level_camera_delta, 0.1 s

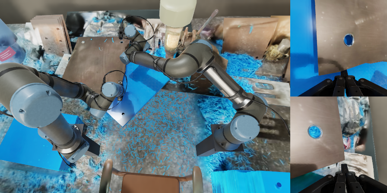R -123 974 1025, -6 77 64, 16 -62 76, 1. L -175 970 530, 2 89 46, 5 -46 89, 1. Camera 1005, -2 89 45, 100 2 0

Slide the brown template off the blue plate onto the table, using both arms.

R499502499500500500499 L500500500500500500499
